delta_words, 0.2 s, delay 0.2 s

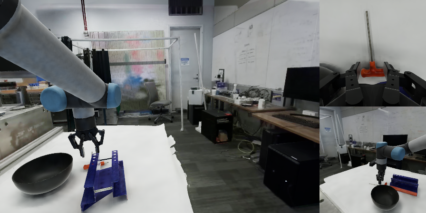R -302 311 598, 0 100 1, 96 -1 28, 44. Camera 367, -1 21 98, 100 4 0

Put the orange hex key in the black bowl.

R right 2 down 35 near 4 tipnear 1 close 18
